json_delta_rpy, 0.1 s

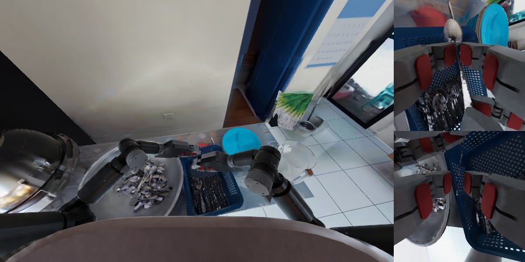R 388 1 201, 29 49 -82, -7 -84 -53, 29. L 492 -5 175, 34 -63 -70, -8 -76 64, 11. Base. Head 0 50. Camera 78 0 881, 63 0 -77, 0 -100 0

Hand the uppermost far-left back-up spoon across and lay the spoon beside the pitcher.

{"right": {"position": {"x": 0.6, "y": 0.7, "z": 0.4}, "rotation": {"roll": -0.1, "pitch": -0.2, "yaw": 0.3}, "grip": 0.05}, "left": {"position": {"x": -0.3, "y": -1.7, "z": 2.0}, "rotation": {"roll": -0.2, "pitch": 0.0, "yaw": -0.1}, "grip": 0.10}}
